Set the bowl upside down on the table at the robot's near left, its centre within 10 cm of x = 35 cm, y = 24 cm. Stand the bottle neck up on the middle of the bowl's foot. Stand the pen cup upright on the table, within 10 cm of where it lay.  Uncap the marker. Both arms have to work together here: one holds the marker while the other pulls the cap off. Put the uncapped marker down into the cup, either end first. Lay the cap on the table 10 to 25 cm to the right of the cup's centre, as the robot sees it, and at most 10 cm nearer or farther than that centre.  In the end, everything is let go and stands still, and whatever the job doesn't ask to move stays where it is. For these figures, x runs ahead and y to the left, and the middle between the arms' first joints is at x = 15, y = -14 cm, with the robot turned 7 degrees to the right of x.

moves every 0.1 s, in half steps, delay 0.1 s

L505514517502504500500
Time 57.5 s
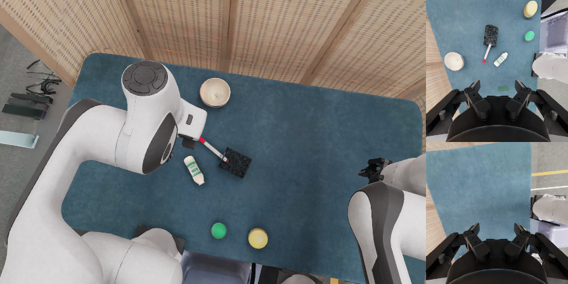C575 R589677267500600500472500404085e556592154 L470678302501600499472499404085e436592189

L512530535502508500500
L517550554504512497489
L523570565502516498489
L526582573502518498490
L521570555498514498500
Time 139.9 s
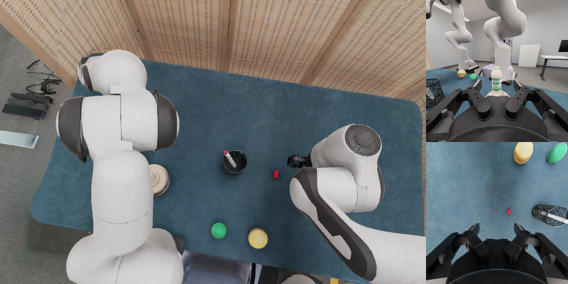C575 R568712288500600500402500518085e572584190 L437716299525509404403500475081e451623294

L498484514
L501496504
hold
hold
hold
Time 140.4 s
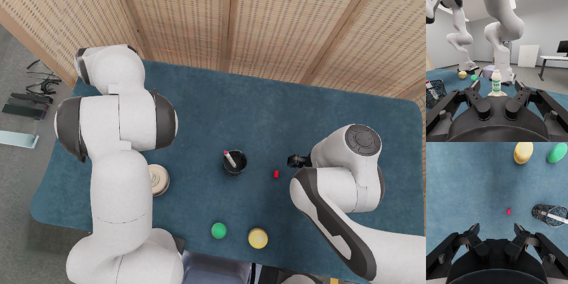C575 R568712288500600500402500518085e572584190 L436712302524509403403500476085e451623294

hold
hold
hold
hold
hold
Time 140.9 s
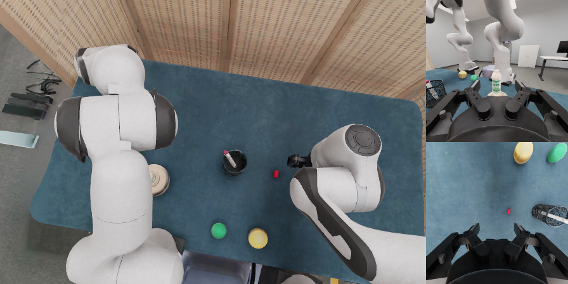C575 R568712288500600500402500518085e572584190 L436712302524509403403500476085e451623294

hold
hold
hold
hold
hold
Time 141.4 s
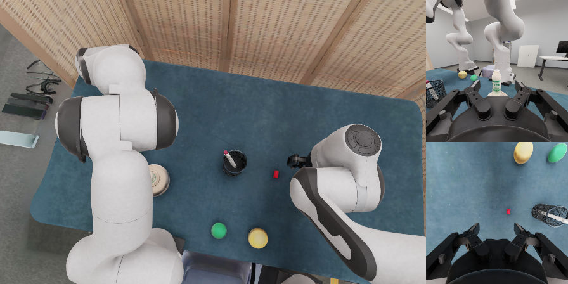C575 R568712288500600500402500518085e572584190 L437712302524509403403500476085e451623294

hold
hold
hold
hold
hold
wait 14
done
